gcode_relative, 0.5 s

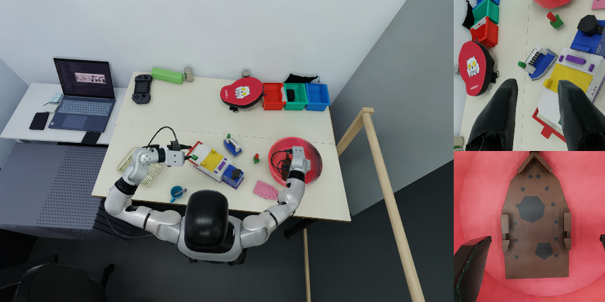R 351 -346 60, 38 -2 -92, 0 -100 2, 80. L 267 104 313, 44 -74 -51, -78 -3 -62, 27. Camera -127 -45 1083, 47 1 -88, 6 -100 2

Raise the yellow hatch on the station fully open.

T1 G91 G1 X25.8 Y68.1 Z50.4 A2.3 B-0.6 C9.0 S39.6
T2 G91 G1 X-1.5 Y3.2 Z4.2 A-0.1 B0.1 C-0.1 S28.0
